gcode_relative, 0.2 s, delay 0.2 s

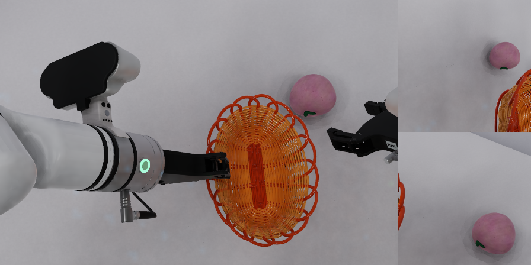R 431 -159 78, 47 43 -77, 67 -74 0, 61. L 318 13 141, 27 -54 -80, 4 -82 57, 7. Camera 105 10 781, 38 5 -93, 12 -99 0

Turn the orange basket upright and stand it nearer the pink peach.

T1 G91 G1 X4.6 Y7.6 Z-0.7 A-1.3 B-2.8 C3.1 S62.2
T2 G91 G1 X-5.5 Y-1.8 Z-17.3 A-0.5 B0.4 C1.3 S0.0
